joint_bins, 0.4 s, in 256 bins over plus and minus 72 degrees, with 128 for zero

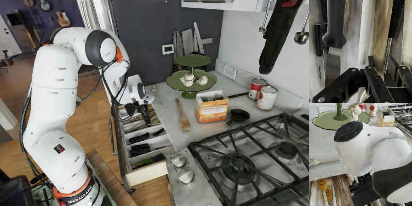R joints 12 26 12 -128 -33 146 70, 476 182 -118, 0 -23 -97, 34 92 -21, 28. Camera 51 -484 584, 50 66 -56, 75 -65 -11

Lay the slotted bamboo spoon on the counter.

128 128 128 128 128 128 128 77
